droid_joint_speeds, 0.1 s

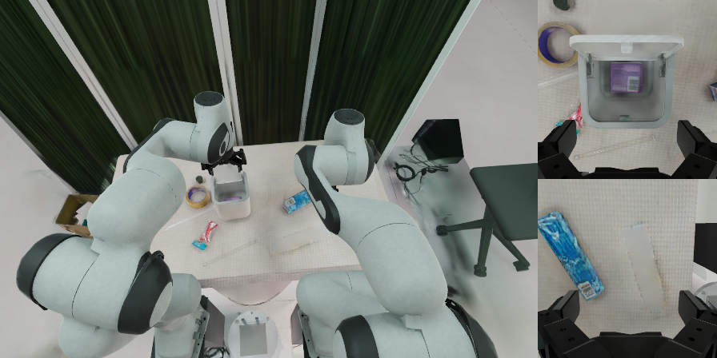R joints 1 -40 0 -153 0 112 44, 330 -246 299, -2 0 -100, -100 -2 2, 85. L joints 7 -19 -27 -137 -10 120 -66, 415 82 291, 0 -1 -100, 13 -99 1, 85. Camera -141 -44 1125, 53 -2 -85, -3 -100 0

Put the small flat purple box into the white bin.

done
